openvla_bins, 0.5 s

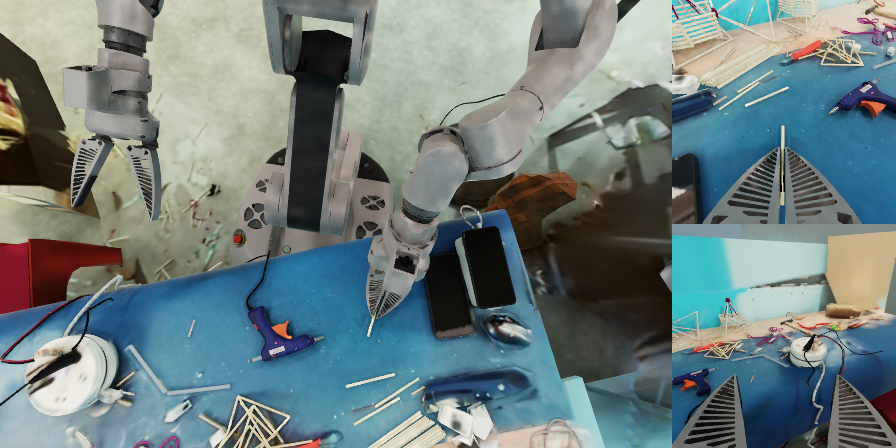R -361 -27 603, -16 97 18, -98 -18 5, 119. L 79 167 716, -20 77 60, -95 -30 7, 3. Base. Camera 765, 0 -21 -98

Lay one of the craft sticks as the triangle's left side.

128 128 128 128 128 128 253 127 129 134 128 127 128 0 128 128 128
